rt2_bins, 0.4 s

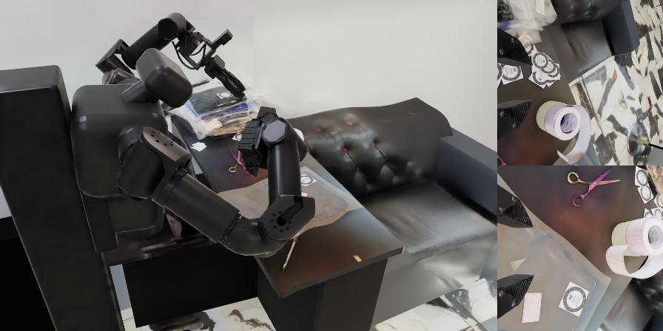R 368 10 98, 34 43 -83, 79 -61 0, 61. L 403 397 209, 66 -24 -71, -34 -94 0, 45. Camera -24 -1018 844, 26 80 -54, 95 -30 0

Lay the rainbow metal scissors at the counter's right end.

0 116 208 112 125 129 201 106 128 128 128 128 128 128 143
